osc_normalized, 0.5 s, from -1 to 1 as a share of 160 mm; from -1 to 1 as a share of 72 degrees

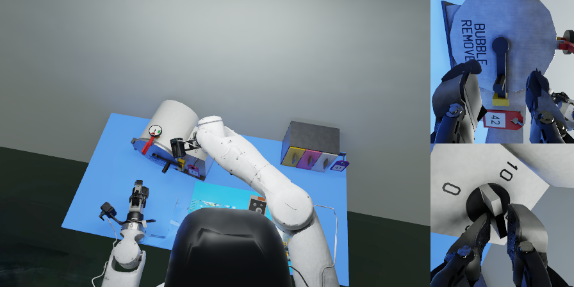R 617 76 195, 42 21 -88, 84 27 47, 16. L 442 292 133, 100 5 -8, 9 -5 100, 39. Camera 64 4 1167, 48 2 -87, 5 -100 1

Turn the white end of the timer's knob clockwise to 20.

[-0.001, 0.002, -0.003, 0.201, 0.110, -0.374, 0.81, 0.000, 0.000, 0.000, 0.000, 0.000, 0.000, 0.33]
